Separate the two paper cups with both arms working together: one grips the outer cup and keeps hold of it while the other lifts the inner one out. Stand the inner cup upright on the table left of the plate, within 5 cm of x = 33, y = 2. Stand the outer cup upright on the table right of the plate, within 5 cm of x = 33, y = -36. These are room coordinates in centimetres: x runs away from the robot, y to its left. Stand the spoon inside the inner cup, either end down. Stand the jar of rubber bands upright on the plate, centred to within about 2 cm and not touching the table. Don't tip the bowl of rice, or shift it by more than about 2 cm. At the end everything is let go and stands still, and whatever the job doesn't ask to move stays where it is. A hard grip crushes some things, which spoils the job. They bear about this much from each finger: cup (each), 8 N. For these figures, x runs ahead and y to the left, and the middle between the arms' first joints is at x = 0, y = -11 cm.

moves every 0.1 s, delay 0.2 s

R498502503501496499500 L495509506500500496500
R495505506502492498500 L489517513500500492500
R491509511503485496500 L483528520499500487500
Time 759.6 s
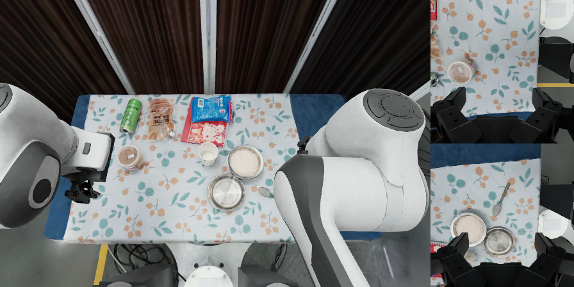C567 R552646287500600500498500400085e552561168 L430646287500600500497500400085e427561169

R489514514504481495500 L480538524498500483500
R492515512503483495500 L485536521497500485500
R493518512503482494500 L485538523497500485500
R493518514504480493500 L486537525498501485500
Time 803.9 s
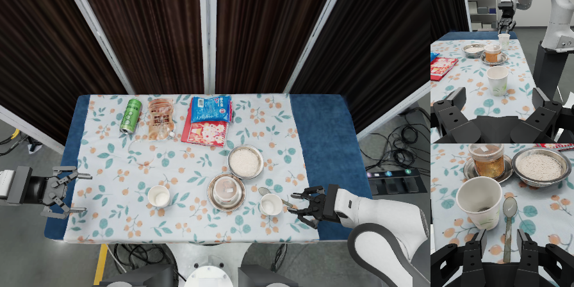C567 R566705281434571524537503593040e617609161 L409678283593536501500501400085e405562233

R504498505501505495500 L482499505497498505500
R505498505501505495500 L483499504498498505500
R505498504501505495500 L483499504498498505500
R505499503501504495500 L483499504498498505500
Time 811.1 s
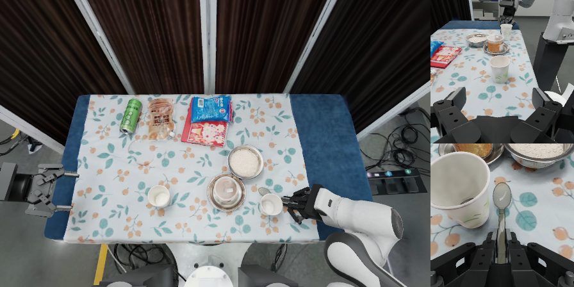C567 R563716285443577529545500589009e623611171 L401677284590543501502499400085e405562231

R505451510
R506436514
R500427516499499500491
R493425518499499499491
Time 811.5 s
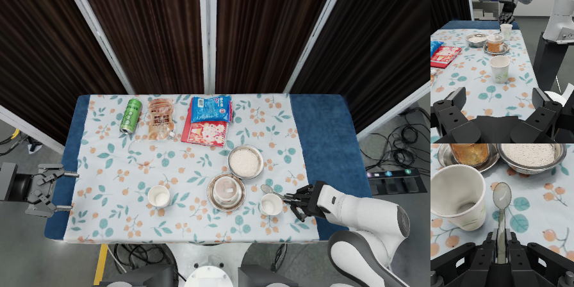C567 R564709287445578529545498589009e621609169 L401677284590543501502500400085e405562231

R476440515497498497491
R463455511496498495491e501488513
R454468507495498494491e504483524
R465481504496498496491
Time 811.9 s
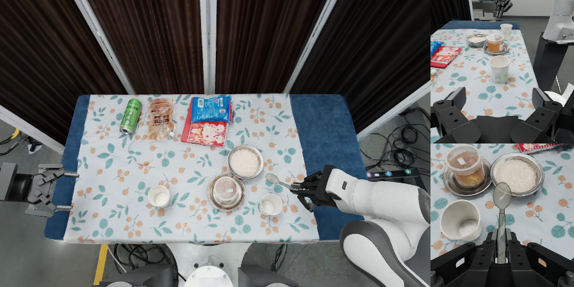C567 R563690292450582528545497589009e617603166 L401677284590543501502500400085e405562231

R467487504495498493491
R468489504495498490491
R463487506495498487491
R471490506496498489491e499475536
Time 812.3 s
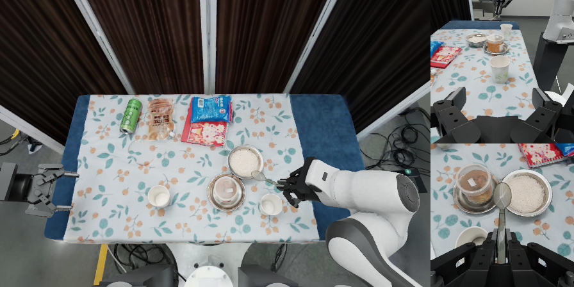C567 R551684292454586524544498590009e617598172 L401677284590543501502500400085e405562231

R469491506496498488491e497474541
R468490506496498488491
R464487508495498486491
R473487509497498489491
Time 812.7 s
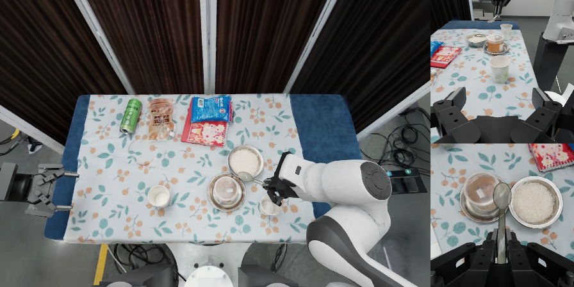C567 R539682292463591519542498591009e616589183 L401677284590543501502500400085e405562231

R472487510496498488491
R469486510495499487491
R462484509494499486491
R469485509495499489491
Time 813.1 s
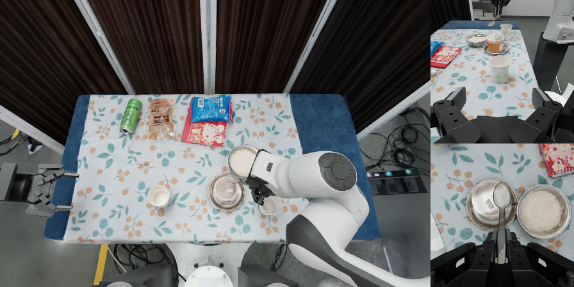C567 R529680291474596515539497592009e613582194 L401677284590543501502500400085e405562231

R465485508495499488491
R463486507494500487491
R457484505493500486491
R465485506495500489491
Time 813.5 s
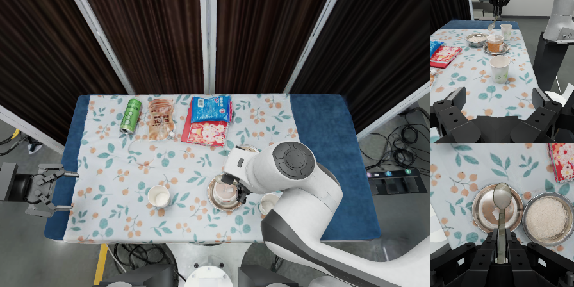C567 R519678291487599510537496593009e605574207 L401677284590543501502499400085e405562231

R462485506495499488491
R460485504494499487491
R454484502492499486491
R462484503494500489491
